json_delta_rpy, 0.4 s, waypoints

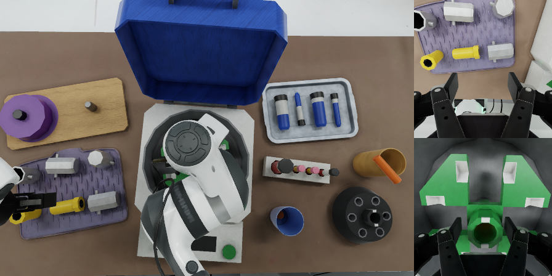R 497 27 121, 1 0 -100, 13 -99 0, 67. L 401 358 273, -1 0 -100, 7 -100 0, 67. Camera 444 9 851, 16 -2 -99, 0 -100 2

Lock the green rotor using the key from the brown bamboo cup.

{"right": {"position": {"x": -5.7, "y": -34.6, "z": 60.7}, "rotation": {"roll": -1.6, "pitch": -0.9, "yaw": 2.8}, "grip": 0.76}, "left": {"position": {"x": 13.7, "y": -41.1, "z": 13.5}, "rotation": {"roll": -9.2, "pitch": -3.6, "yaw": -13.6}}}
